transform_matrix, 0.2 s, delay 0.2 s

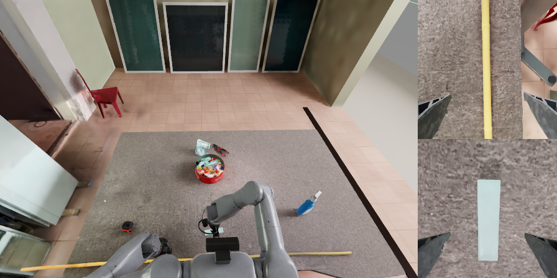R 306 -2 60, 0 0 -100, 99 12 0, 82. L 151 282 100, -1 -21 -98, -100 1 0, 82. Camera -112 58 1326, 69 -3 -72, -3 -100 1
right matrix: -0.123 0.992 0.000 0.306 0.992 0.123 0.000 -0.002 0.000 0.000 -1.000 0.060; gripper: 0.082
left matrix: -0.008 -1.000 -0.005 0.151 -0.979 0.009 -0.205 0.282 0.205 0.004 -0.979 0.100; gripper: 0.082

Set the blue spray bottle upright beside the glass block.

right matrix: -0.121 0.993 0.001 0.308 0.993 0.121 0.002 -0.003 0.002 0.001 -1.000 0.064; gripper: 0.083
left matrix: -0.007 -1.000 -0.005 0.151 -0.979 0.008 -0.205 0.282 0.205 0.004 -0.979 0.101
